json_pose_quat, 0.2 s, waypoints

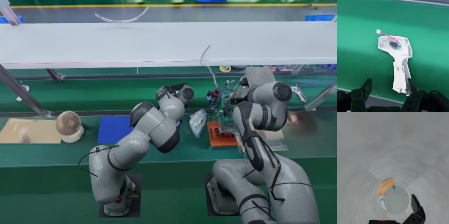R 343 -361 390, 46 -1 -89, -1 -100 1, 88. L 576 -53 56, 46 10 -88, 22 -97 0, 66. Camera -200 38 1215, 51 -2 -86, -1 -100 2
{"right": {"position": [0.343, -0.361, 0.390], "rotation": [0.007, 0.971, -0.002, 0.239], "gripper": 0.088}, "left": {"position": [0.576, -0.053, 0.056], "rotation": [0.026, -0.964, -0.109, -0.240], "gripper": 0.066}}

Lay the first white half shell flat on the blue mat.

{"left": {"position": [0.579, -0.058, 0.052], "rotation": [0.024, -0.964, -0.106, -0.242]}}
